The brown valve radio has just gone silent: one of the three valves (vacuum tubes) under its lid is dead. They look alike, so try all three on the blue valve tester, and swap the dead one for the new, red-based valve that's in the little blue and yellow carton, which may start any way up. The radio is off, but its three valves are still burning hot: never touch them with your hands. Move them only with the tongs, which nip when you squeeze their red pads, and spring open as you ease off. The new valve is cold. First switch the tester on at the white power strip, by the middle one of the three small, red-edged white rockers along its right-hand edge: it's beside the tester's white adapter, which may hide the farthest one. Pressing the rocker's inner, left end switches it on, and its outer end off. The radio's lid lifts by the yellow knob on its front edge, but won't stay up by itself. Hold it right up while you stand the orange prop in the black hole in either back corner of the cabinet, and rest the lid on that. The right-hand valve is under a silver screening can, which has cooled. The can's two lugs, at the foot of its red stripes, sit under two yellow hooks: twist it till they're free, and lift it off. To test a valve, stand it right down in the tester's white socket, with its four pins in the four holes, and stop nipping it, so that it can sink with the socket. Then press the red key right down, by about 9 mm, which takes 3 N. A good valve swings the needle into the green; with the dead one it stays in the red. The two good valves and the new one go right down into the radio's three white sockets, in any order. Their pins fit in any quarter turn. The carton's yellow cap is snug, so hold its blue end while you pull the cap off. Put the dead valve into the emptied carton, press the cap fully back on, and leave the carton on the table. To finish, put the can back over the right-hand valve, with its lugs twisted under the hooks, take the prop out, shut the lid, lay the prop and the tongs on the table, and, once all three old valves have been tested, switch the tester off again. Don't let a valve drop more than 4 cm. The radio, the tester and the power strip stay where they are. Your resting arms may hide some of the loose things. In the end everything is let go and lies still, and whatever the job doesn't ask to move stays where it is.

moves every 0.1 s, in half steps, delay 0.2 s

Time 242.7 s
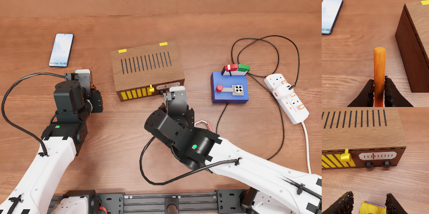C571 R515664305493567574600501509036 L445671318497573568600500504010

R623482508467518519488 L501548473439502496500
R615468518472512521500 L500548474439502496500
R615474520473508518500 L500548474437502497500
R614476522474502516500 L497550473438502498500
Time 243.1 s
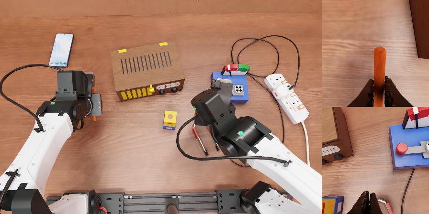C571 R543664306503580559599507486000 L444680309498594533600500505010

R616480522476500515500 L498544481447504499500
R620480525478498514500 L499538487455504498500
R623482527477496512500 L501548482469502498500
R626486530476496510500 L501562473480502498500
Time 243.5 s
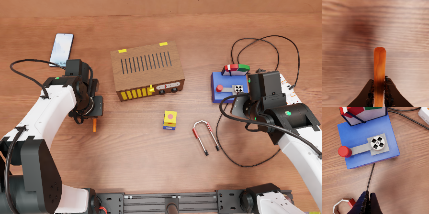C571 R570663307506590544595509469000 L444688303499600499600501504010

R630486533477498512500 L502554475488502498500
R633488536477500512500 L500546480493502499500
R642496537472506510500 L500528489495502498500
R649500538466512508500 L500520489493502499500
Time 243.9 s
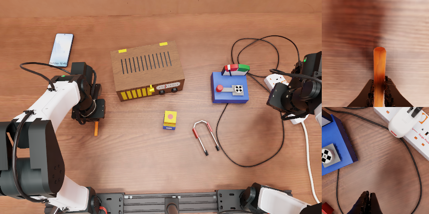C571 R595664307504597524590507457000 L444694301500600495600501504010

R649514547472510506500 L502516488491502500500
R648524554481508502500 L504516489491502500500
R596544565487502501500 L502516490491502500500
R549558577488500503500 L502516490491502500500
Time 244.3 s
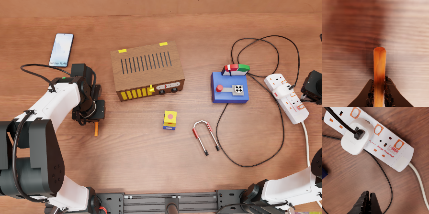C571 R619667312500600505584503446000 L444695301500600495600501504010

R512572562484502509500 L503512492493502499500
R498582546482506510500 L503504497
R493556529488506507500
R496526521495504504500
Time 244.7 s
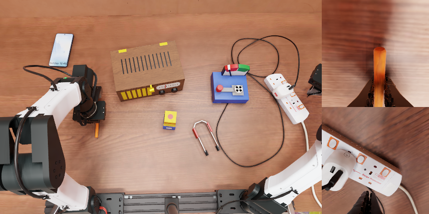C571 R625678320496600496583501444000 L444697300500600493600501504010

R500502520
R501498522
R497502519
R497502519
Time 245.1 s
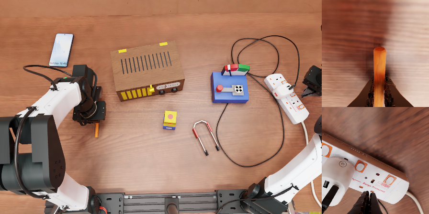C571 R625681320494600493581500441000 L444697300500600492600501503010

R496504515
R495506509
R497506503
hold
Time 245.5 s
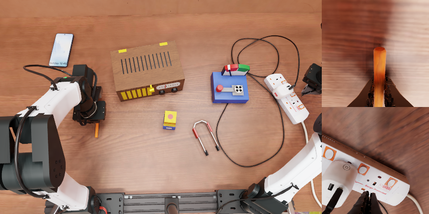C571 R625681322495600494581500442000 L444697300500600492600501503010

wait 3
R495518504
R492532508
R491534504
R487540495
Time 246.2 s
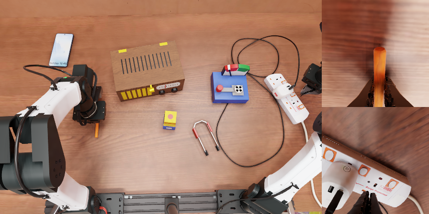C571 R625682323496600495582501442000 L444697300500600492600501503010

R488542492494500502500
R488540492
R487538490494500502500
R489532490494502502500
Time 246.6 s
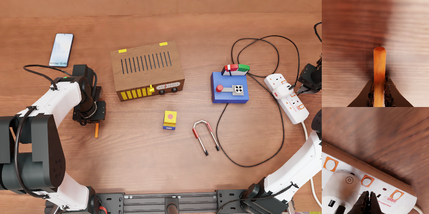C571 R625686325496600495582501443000 L444697300500600492600501503010

R491530489494502502500
R491532489
R491534489
R492530486494502502500
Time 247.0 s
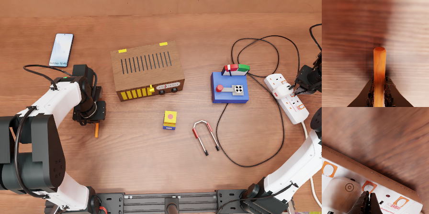C571 R624689325496600495582500443000 L444697300500600492600501503010

R492524486494502502500
R493518488
R493518488
R493516488
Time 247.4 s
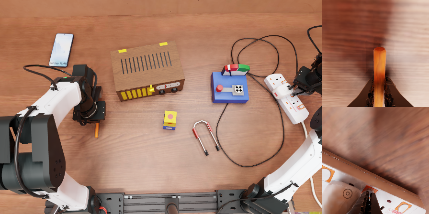C571 R624691325496600495582500443000 L444697300500600492600500503010

R493514490
R495510493
R496508495
R496508495
